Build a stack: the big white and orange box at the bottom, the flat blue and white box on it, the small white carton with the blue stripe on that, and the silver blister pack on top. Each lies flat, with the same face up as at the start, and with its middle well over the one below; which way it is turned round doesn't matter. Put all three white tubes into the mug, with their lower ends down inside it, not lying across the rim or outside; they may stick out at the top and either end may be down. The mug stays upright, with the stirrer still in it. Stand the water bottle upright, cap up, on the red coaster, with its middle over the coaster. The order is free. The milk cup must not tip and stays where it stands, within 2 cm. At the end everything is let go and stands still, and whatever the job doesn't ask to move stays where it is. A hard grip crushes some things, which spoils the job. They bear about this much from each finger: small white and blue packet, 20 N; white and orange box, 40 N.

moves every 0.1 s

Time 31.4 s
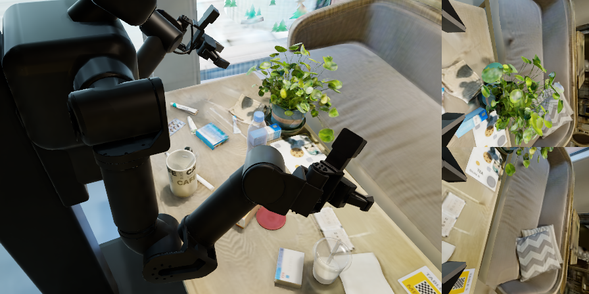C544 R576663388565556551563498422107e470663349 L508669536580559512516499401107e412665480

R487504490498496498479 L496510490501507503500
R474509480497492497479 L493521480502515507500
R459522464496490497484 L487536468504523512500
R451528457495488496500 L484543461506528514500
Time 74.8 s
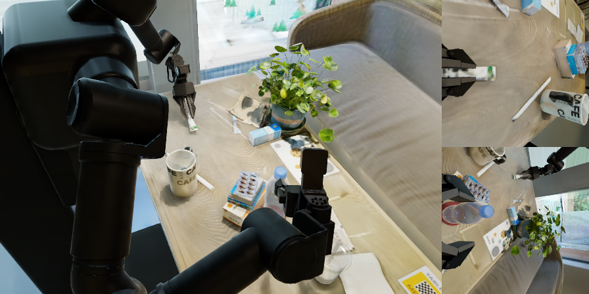C544 R543662388505549587600500494061e463639306 L470719516525565428405500468013e421619535

L502470494507522494490
L505470490508527491490
L504469486509529489490
L505466480509530488490
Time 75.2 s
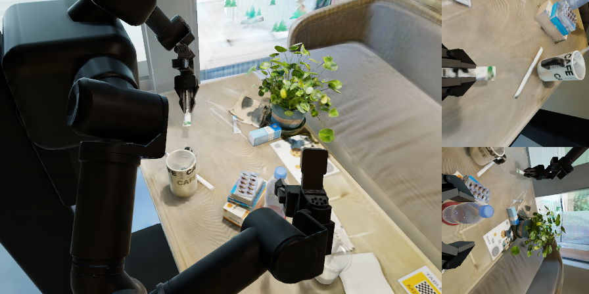C544 R543662388505549587600500494061e463639306 L469706511502573432402513512013e423607539

L507464475508530487490
L508462468507530487490
L508461462506530487490
L508461453506531487490
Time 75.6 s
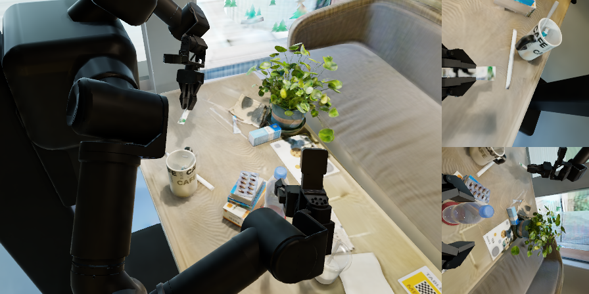C544 R543662388505549587600500494061e463639306 L470693497487581443419525554013e423597540

L508461448507531487490
L508464442507531488490
L508467439508532488490
L507474438509532489490
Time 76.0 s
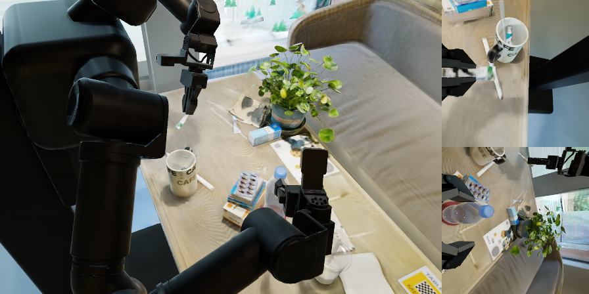C544 R543662388505549587600500494061e463639306 L473680475479590461455527585013e433589538

L506478439510532489490
L505485442510532489490
L505489445509532489490
L505495449509532489490
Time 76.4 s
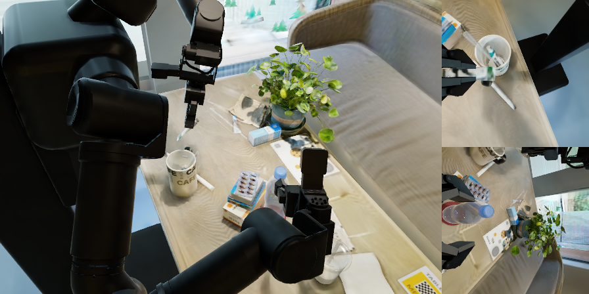C544 R543662388505549587600500494061e463639306 L476675453482597484500517599012e456583526

L505499451509532489490e559487448
L503502457508529490490e548491450
L504503464507526490490
L503503474504519492490
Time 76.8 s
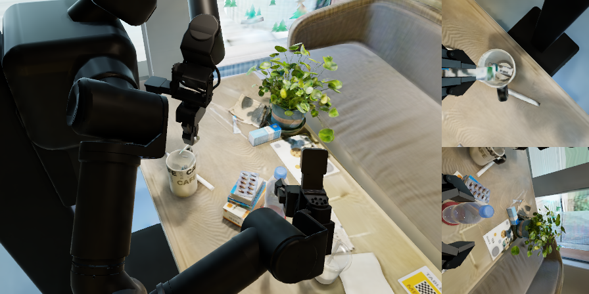C544 R543662388505549587600500494061e463639306 L478676437493600499539503592012e474580508

L502503480502514494490
L501502491501507497490
L500501497e502508499
Le500508503
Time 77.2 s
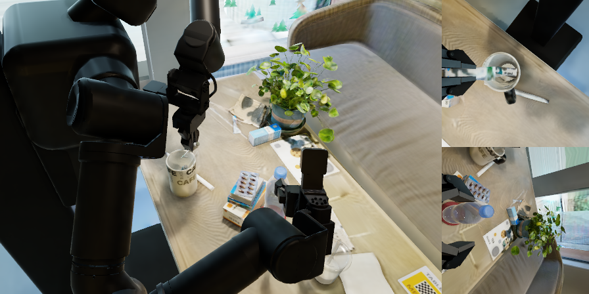C544 R543662388505549587600500494061e463639306 L478676433497600501547500588012e477581503

hold
hold
hold
hold
L496512502500500498490
